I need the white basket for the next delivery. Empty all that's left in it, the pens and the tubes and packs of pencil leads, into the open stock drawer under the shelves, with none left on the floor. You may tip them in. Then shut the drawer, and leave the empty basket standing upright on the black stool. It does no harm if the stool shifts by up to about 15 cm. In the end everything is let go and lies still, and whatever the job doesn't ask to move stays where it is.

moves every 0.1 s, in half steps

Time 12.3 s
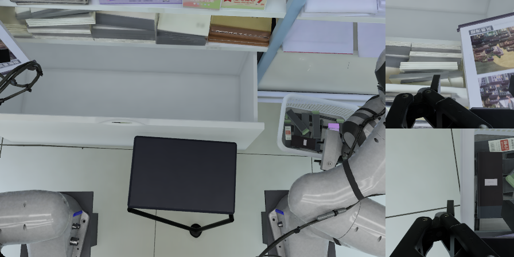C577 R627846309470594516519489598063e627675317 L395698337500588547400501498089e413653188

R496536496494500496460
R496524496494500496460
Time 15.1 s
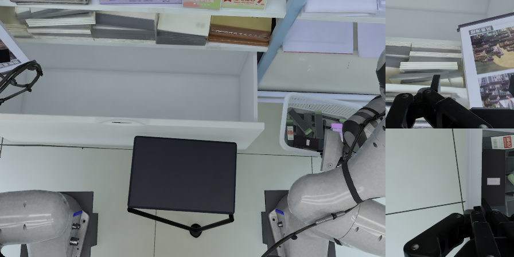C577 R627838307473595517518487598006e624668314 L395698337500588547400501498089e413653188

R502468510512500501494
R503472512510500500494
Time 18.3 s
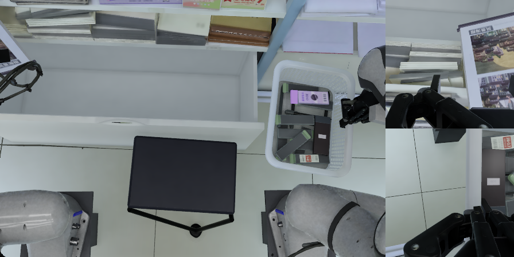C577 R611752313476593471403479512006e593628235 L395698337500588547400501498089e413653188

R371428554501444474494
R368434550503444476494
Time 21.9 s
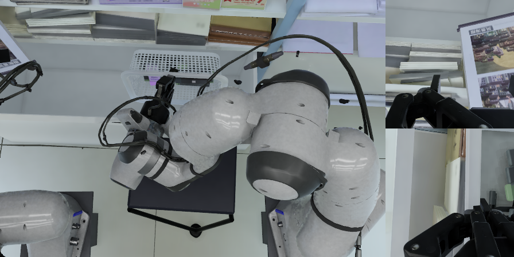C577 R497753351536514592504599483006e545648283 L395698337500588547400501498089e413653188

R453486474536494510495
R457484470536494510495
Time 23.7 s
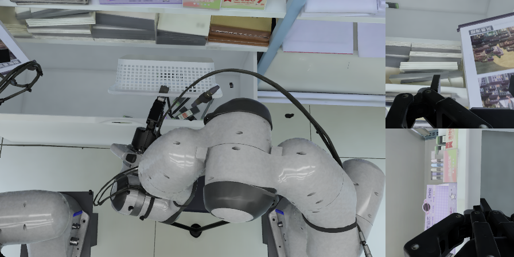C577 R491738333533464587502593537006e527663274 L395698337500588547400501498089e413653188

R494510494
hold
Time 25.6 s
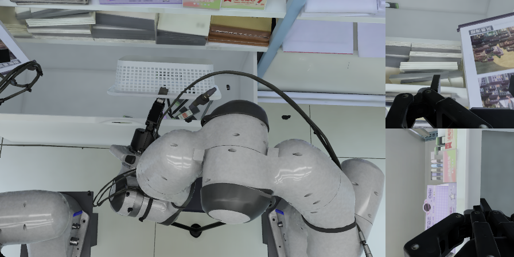C577 R491738333534464587502592538006e526663274 L395698337500588547400501498089e413653188

hold
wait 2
R499486516486500501495
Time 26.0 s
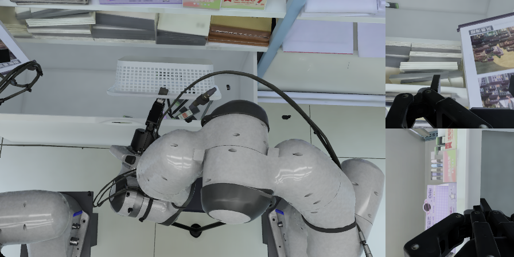C577 R491738333534464587501593538006e527663274 L395698337500588547400501498089e413653188

R499468528474500501495
R500444548458500500495
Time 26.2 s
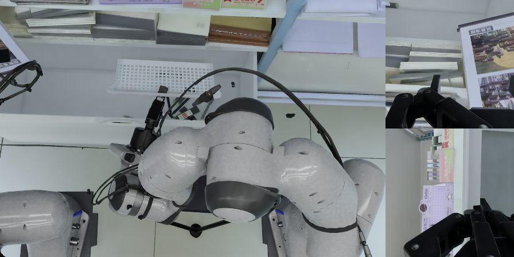C577 R491737335534470589501595532006e530659275 L395698337500588547400501498089e413653188

R501420560446498499495
R505414564440498501495
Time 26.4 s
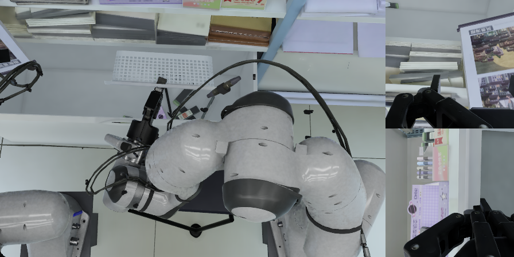C577 R490733340535482592500598519006e537651275 L395698337500588547400501498089e413653188

R509418560436496501495
R510432553436496499495
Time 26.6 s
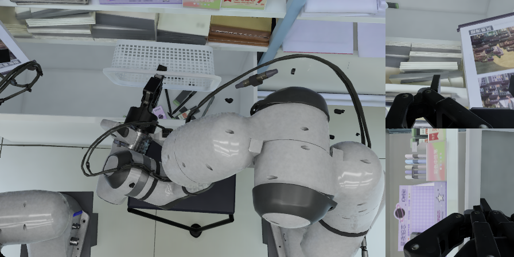C577 R491727345536498593499600502006e548642272 L395698337500588547400501498089e413653188

R508446548436494499495
R504458542436494499495
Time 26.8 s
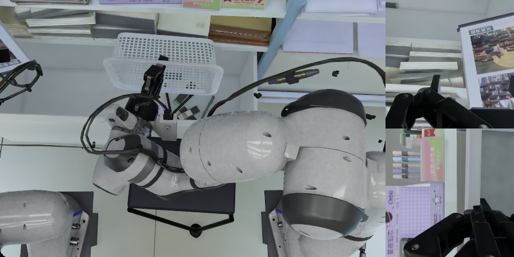C577 R492723348535514592498599486006e557636269 L395698337500588547400501498089e413653188

R502466540436494499495
R502474532436494499495
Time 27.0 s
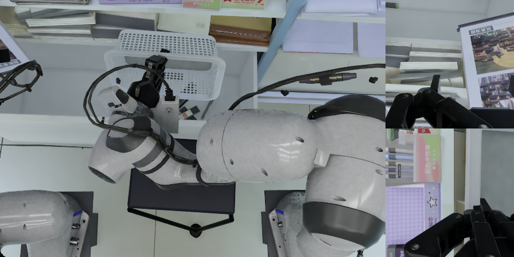C577 R493721351535529589498595470006e564632265 L395698337500588547400501498089e413653188

R505482528436494501495
R503488522436496501495
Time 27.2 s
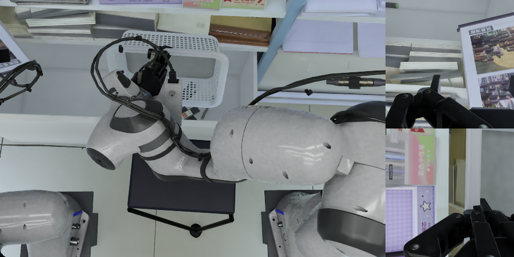C577 R495720352535544583498589454006e568630263 L395698337500588547400501498089e413653188

R501490518436496503495
R500500508438494503495
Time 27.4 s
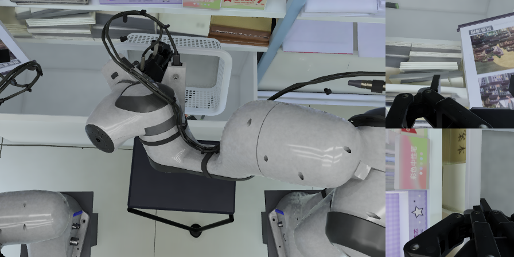C577 R496720352536557574498580440006e572629261 L395698337500588547400501498089e413653188

R500510498438494503495
R501522486438494503495
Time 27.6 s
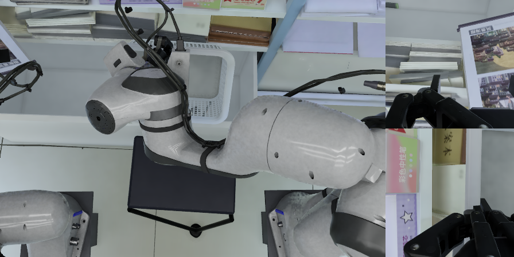C577 R498721351535568564497569428006e574628260 L395698337500588547400501498089e413653188

R501528476436494505495
R500542454436494505495
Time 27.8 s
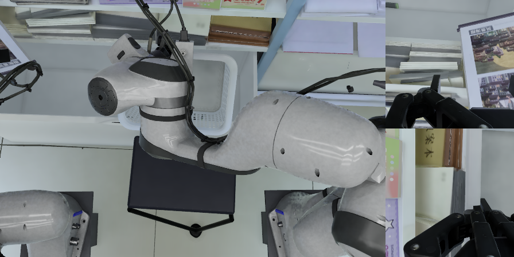C577 R500724347535578552497556417006e575628259 L395698337500588547400501498089e413653188

R501552434436494505495
R500564408438494505495
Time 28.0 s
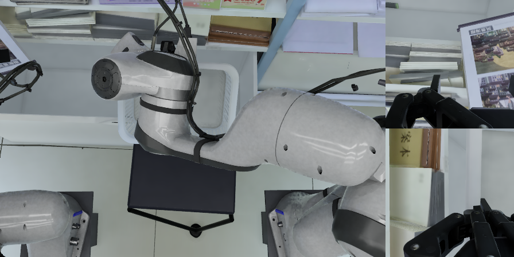C577 R501729341534586538496541409006e575628260 L395698337500588547400501498089e413653188

R505574390438496505495
R512582378444498505495
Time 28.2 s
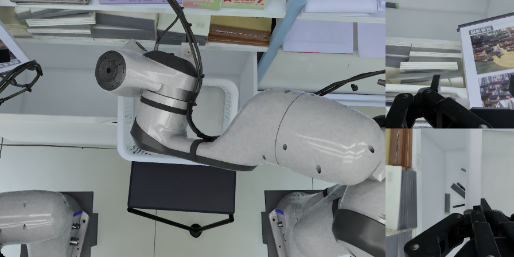C577 R501735332533592523496526404006e575628260 L395698337500588547400501498089e413653188

R516584375448502504495
R518588373452502504495
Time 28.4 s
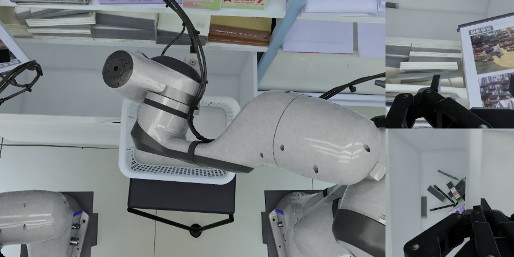C577 R503742322533594510494512401006e575628259 L395698337500588547400501498089e413653188

R514590371454504504495
R509602392462502506495
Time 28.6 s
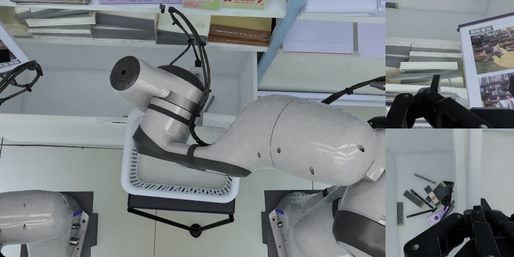C577 R506749312533594498491501400006e575628259 L395698337500588547400501498089e413653188

R502616416470502507495
R494616456480500505495
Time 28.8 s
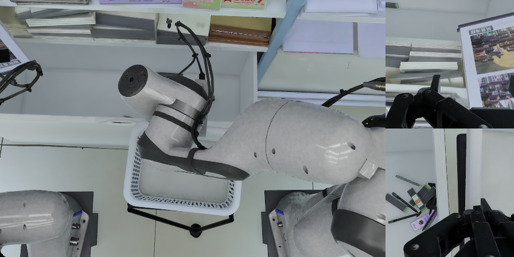C577 R508757305532594491490494401006e574628261 L395698337500588547400501498089e413653188

R487612483486500505495
R480588501490498506495
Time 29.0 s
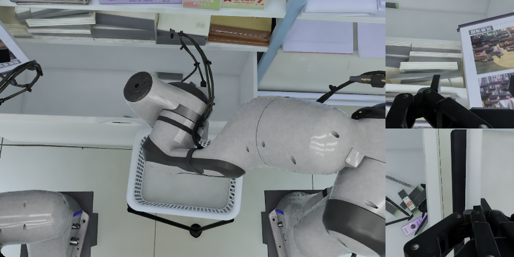C577 R508765303532594488490491401006e571629264 L395698337500588547400501498089e413653188

R477568511494500504495
R479542517498500504536
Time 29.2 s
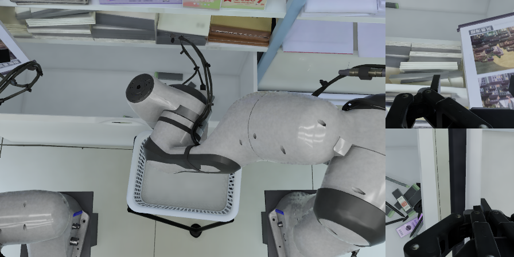C577 R508769302531594486490489401007e569631267 L395698337500588547400501498089e413653188

R481524519500498502536
R481514519502498502534
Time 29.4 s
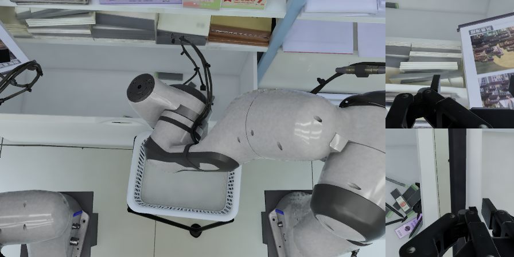C577 R508770302531594486490488401021e569631268 L395698337500588547400501498089e413653188

R481510519502498502525
R481510519502498502516
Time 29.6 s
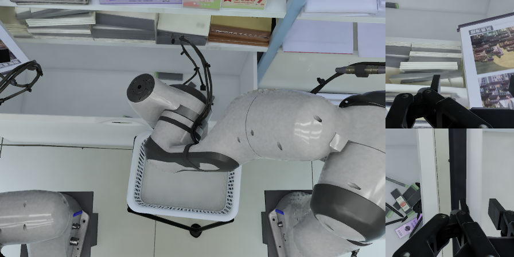C577 R508770302531594486490488401038e569631268 L395698337500588547400501498089e413653188

R481510519502498502508
R483508515
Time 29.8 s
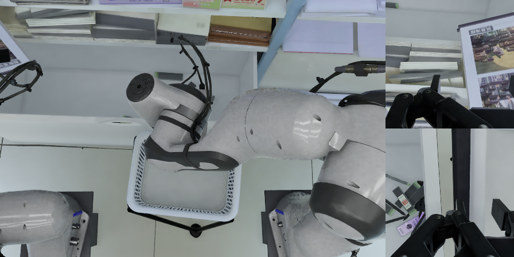C577 R507771304530594487491489401042e568631269 L395698337500588547400501498089e413653188

R488508509
R492506504
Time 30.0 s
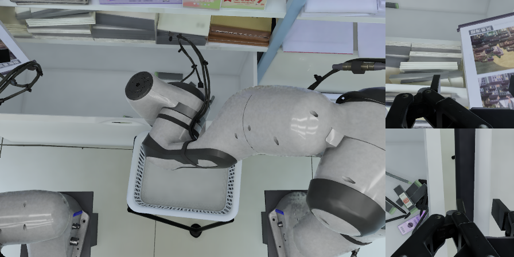C577 R506771305530594487491489401042e567632270 L395698337500588547400501498089e413653188

R496504500
hold
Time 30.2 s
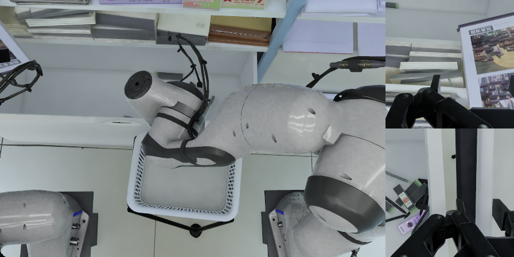C577 R506772305530594486491489401042e567632271 L395698337500588547400501498089e413653188

hold
R500496498
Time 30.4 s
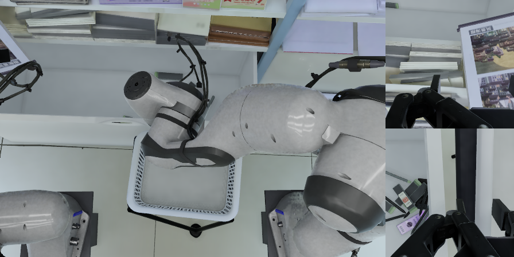C577 R505772305530594486491489401042e567632271 L395698337500588547400501498089e413653188

R502496500
R502496500
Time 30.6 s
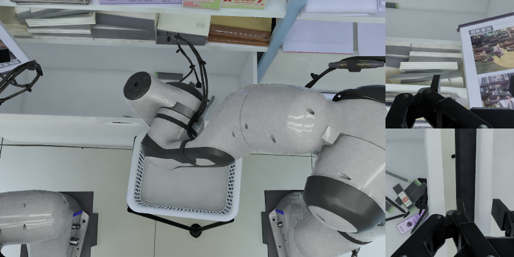C577 R505772305530594487491489401042e567632271 L395698337500588547400501498089e413653188

R504496500
R502496500
R502496500
R502496500
R502496500
R502496498
R502498498
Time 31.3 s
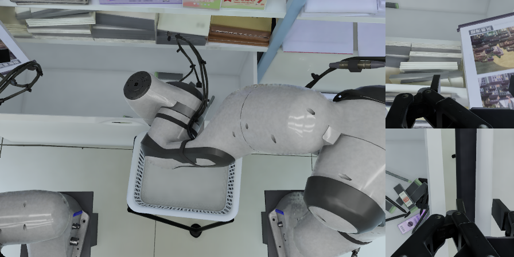C577 R505772305530595487491489401042e567632271 L395698337500588547400501498089e413653188

R504498498
R504500498
R504500498
R504500498
R504470498
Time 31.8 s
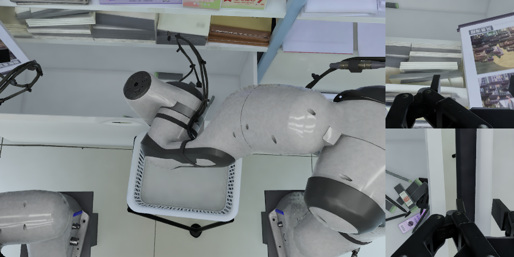C577 R505771305530595487491489401042e567632270 L395698337500588547400501498089e413653188

R502440498
R470416497504498506500
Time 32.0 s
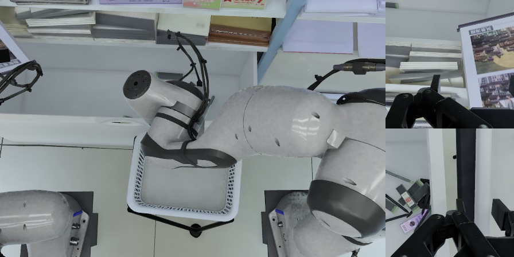C577 R505768306530595488491491401042e568631268 L395698337500588547400501498089e413653188

R436400493507498512500
R392418489511494521460
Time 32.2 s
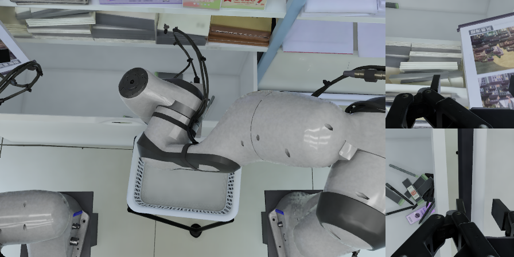C577 R501761306526596492492494400040e570630265 L395698337500588547400501498089e413653188

R365444486513494525460
R347470485515494527462
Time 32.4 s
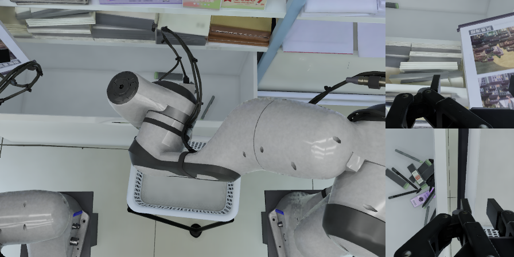C577 R491756305520598497494499400025e571629262 L395698337500588547400501498089e413653188

R336488490517494529471
R332504498519494529480
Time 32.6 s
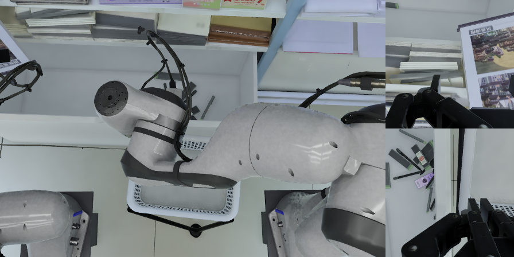C577 R480753304513599504496505400007e569630263 L395698337500588547400501498089e413653188

R328516500519494529489
R346560501519496521500
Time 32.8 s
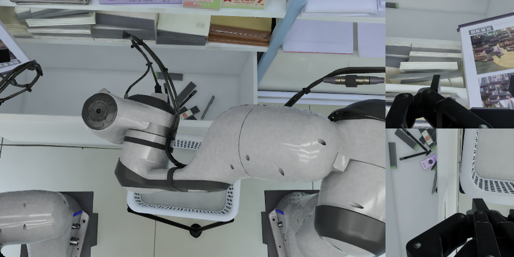C577 R469753304506599511498512401000e566631265 L395698337500588547400501498089e413653188

R364600502517498515500
R394638503516500507500
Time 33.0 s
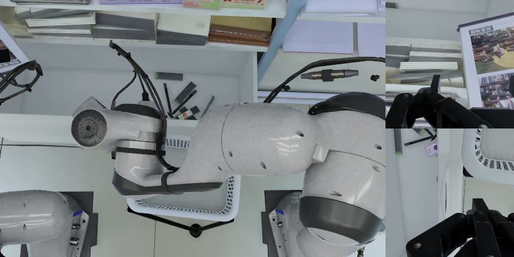C577 R461758304502598518498518402000e560634268 L395698337500588547400501498089e413653188

R414660508514502503500
R439652529514502501500
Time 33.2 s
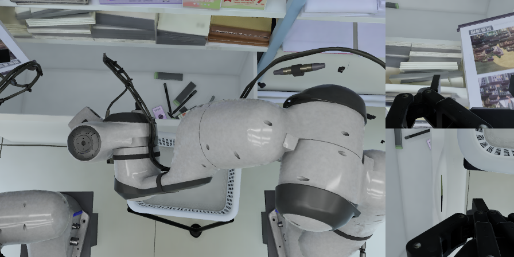C577 R457769304502597523499523403000e553639273 L395698337500588547400501498089e413653188

R456636548514502501500
R468592575514502503500
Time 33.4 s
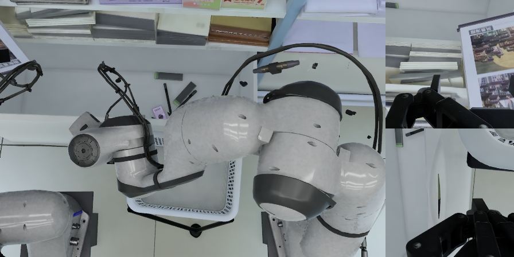C577 R455778307502596527499527404000e547644276 L395698337500588547400501498089e413653188

R476556591514502503500
R481526613514502503500
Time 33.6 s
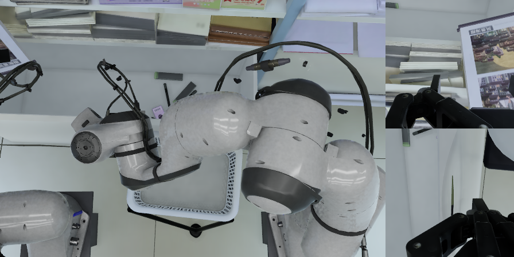C577 R454782313502595531498531405000e544646278 L395698337500588547400501498089e413653188

R484512625516500503500
R487510650520500501500
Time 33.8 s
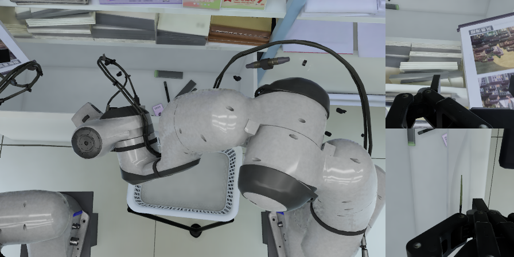C577 R454782318502594533498533406000e543647279 L395698337500588547400501498089e413653188

R489508684524500501500
R488506710528500501500
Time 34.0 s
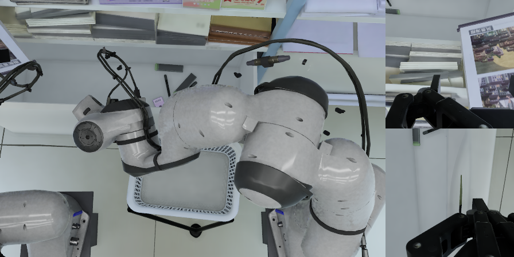C577 R454782326502593538498538407000e543649280 L395698337500588547400501498089e413653188

R490504722532500501500
R490502716540500500500
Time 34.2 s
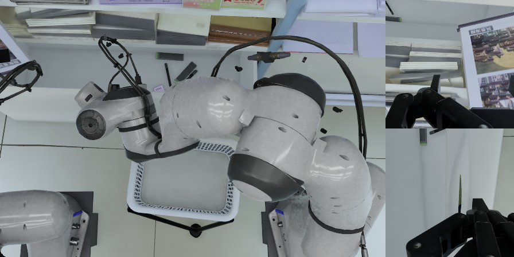C577 R455782339502590544498544410000e541651282 L395698337500588547400501498089e413653188

R488500704546500500500
R488500676546500500500
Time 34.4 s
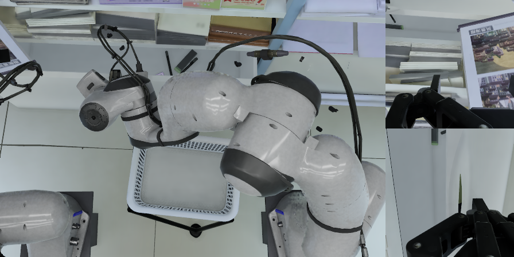C577 R455782352502584554498554416000e539654284 L395698337500588547400501498089e413653188

R487502652542500500500
R488506626536500498500
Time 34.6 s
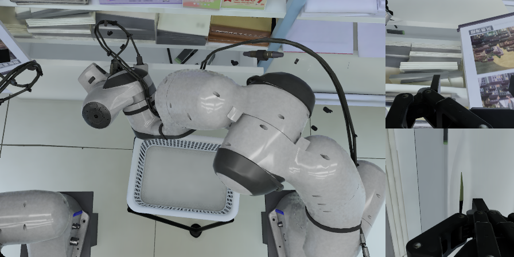C577 R455781361501578562498562422000e537656284 L395698337500588547400501498089e413653188

R489508610532500498500
R489508600528502497500
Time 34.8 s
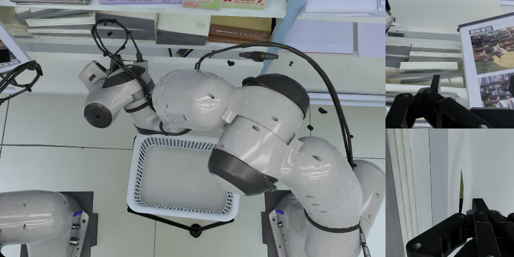C577 R454781366501574567498567426000e535658284 L395698337500588547400501498089e413653188

R492508594524502497500
R494508588520502497500
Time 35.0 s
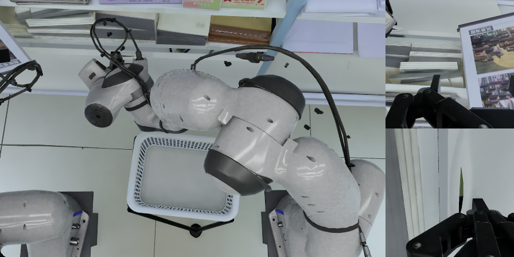C577 R454781370501571570498570429000e534660285 L395698337500588547400501498089e413653188

R498506582518502497500
R500506576516502497500
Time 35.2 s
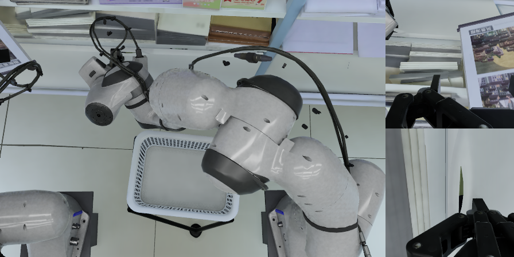C577 R454781373500570572498572430000e533661285 L395698337500588547400501498089e413653188

R501506572514502497500
R501506568512502497500
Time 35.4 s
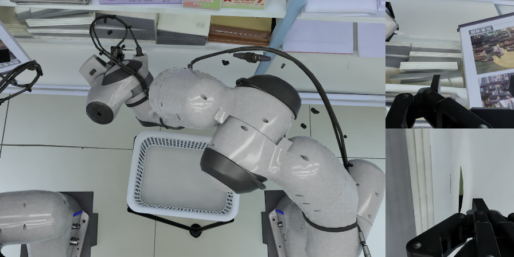C577 R454781375501569573498573431000e533662286 L395698337500588547400501498089e413653188

R501506568512502497500
R501506568512502497500
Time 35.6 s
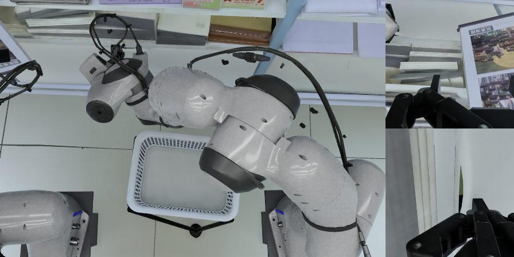C577 R454781376501568573498573432000e532663286 L395698337500588547400501498089e413653188

R501506568512502497500
R499506562510502496500
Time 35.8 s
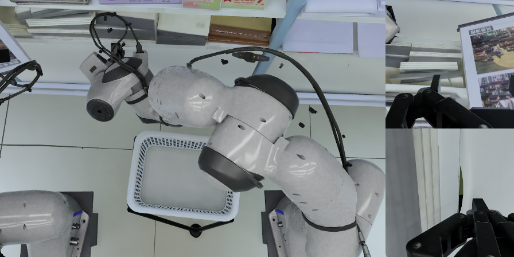C577 R454781378501567574498574433000e532663286 L395698337500588547400501498089e413653188

R499506554510502496500
R500506550508502496500
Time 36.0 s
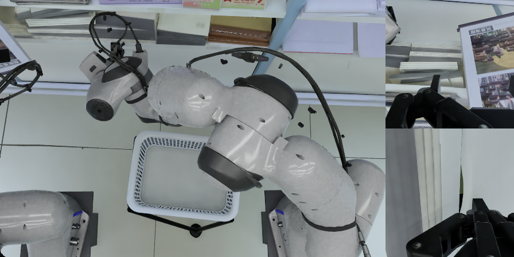C577 R453781378501567574498574433000e532664286 L395698337500588547400501498089e413653188

R502506550508502496500
R504506550508502496500
R504506550508502496500
R504506550508502496500
R504506550508502496500
R503500520506502496500
R502494490506502496500
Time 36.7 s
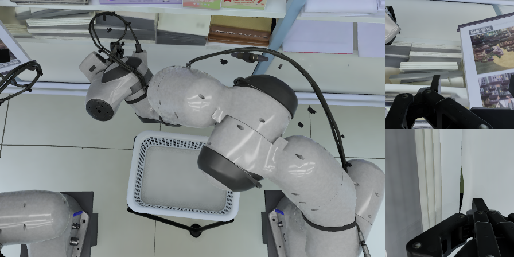C577 R453781378501567575498575433000e532664286 L395698337500588547400501498089e413653188

R501492474506502496500
R505484446502502496540
